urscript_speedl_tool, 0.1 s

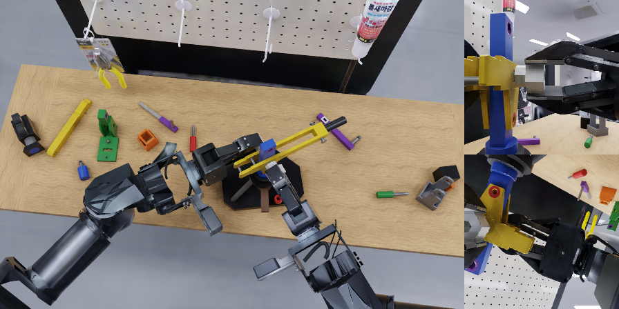R 87 864 292, -46 0 89, -29 -94 -15, 32. L 43 864 357, 89 -2 45, 2 100 0, 20. Camera 1164, 0 93 36, 100 0 0

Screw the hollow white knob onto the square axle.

speedl(in_tool([0.000, 0.000, 0.000, 0.00, 0.00, 0.00]), a=5) # right
rq_move(254) # right
speedl(in_tool([0.000, 0.000, 0.000, 0.00, 0.00, 0.00]), a=5) # left
rq_move(255) # left
